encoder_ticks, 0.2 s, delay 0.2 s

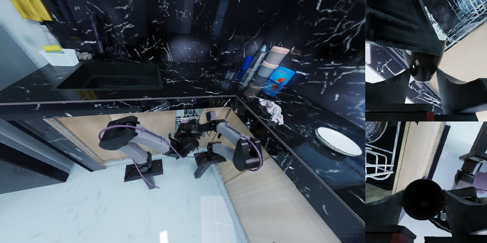R joints -1 47 23 -37 -55 104, 168 -72 -226, 30 81 -50, -94 15 -31, 78. L joints -94 73 28 12 -68 99, 153 -34 -185, 90 -38 -21, 11 66 -75, 54. Camera -260 122 335, 65 -23 -72, -22 -97 11
2038,2581,2310,1632,1424,3233,78,975,2881,2369,2186,1279,3180,54

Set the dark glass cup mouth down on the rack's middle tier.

2038,2581,2310,1632,1424,3234,43,975,2881,2369,2186,1279,3180,13
